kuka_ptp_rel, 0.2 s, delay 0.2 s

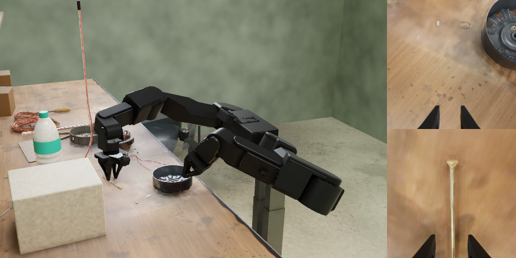R joints -107 -1 115 -39 -103 75 72, 659 15 28, 4 4 -100, 93 35 6, 27. L joints 120 -80 -92 109 112 -17 -75, 473 306 142, 41 -49 -77, -77 -64 -1, 18. Torso joints 80. Base. Camera 885 1508 750, -32 -88 -34, -94 34 0

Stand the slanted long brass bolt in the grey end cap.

R: PTP_REL {A1 0.67, A2 -0.15, A3 -0.72, A4 0.25, A5 1.47, A6 0.21, A7 -0.61}
R: GRIP(27.5)
L: GRIP(18.2)
